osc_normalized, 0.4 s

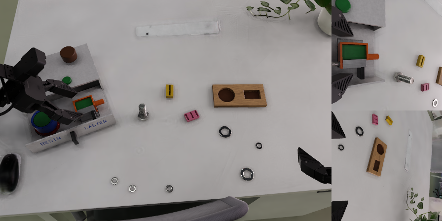R 371 -338 136, 78 22 -59, 29 -96 2, 108. L 554 257 66, 17 -55 -82, -96 -29 0, 70. Camera 147 37 767, 47 -4 -88, -8 -100 0

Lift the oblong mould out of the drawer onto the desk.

[0.000, 0.000, 0.000, 0.000, 0.000, 0.000, -1.00, 0.013, -0.044, -0.055, 0.000, 0.000, 0.000, -0.31]
